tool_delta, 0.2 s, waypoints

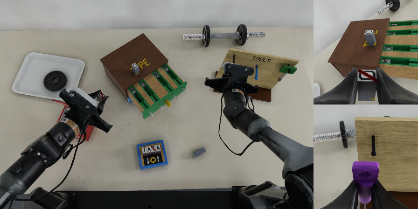R 249 694 400, 14 51 85, 99 2 -17, 16. L -162 630 285, 39 45 80, 78 30 -55, 22. Camera 865, 0 92 38, 100 -1 0

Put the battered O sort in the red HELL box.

R501510518497500501484 L490499496502494501490
